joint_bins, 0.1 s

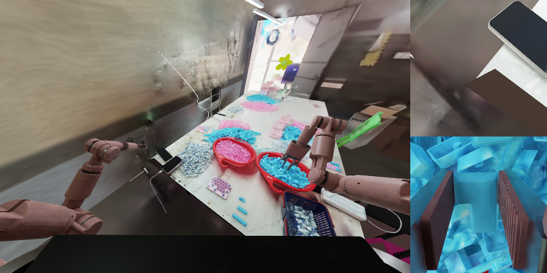R joints -54 75 134 -79 -8 119 5, 526 -510 106, -1 0 -100, -62 -79 0, 25. L joints -104 -88 96 -120 6 87 -23, 628 446 180, 73 2 -69, 2 -100 0, 81. Torso joints 108. Base. Camera 57 2 704, 80 1 -61, 1 -100 0

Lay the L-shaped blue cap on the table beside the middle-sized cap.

128 130 126 112 126 142 128 62 128 128 128 128 128 128 128 254 128 128 128 128
